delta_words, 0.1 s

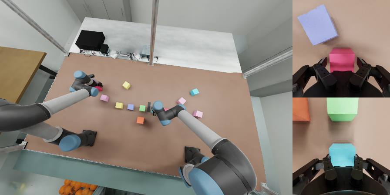R 87 913 118, -1 100 1, 13 -1 99, 52. L -568 919 381, 0 100 0, 96 0 28, 85. Camera 959, 0 96 27, 100 0 0

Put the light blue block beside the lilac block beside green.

R down 3 tipnear 1 ccw 1 open 33 L down 3 near 1 close 40
